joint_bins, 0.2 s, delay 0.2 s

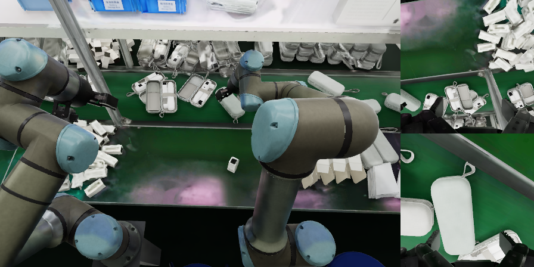R joints 94 -67 108 -147 -82 -22, 619 -94 83, 26 17 -95, -47 88 3, 88. L joints 66 -130 117 -100 -85 -13, 343 324 374, 38 -6 -92, 15 99 0, 87. Camera -92 14 964, 50 1 -86, 3 -100 0

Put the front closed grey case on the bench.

128 130 127 127 128 125 255 128 128 128 128 128 128 254
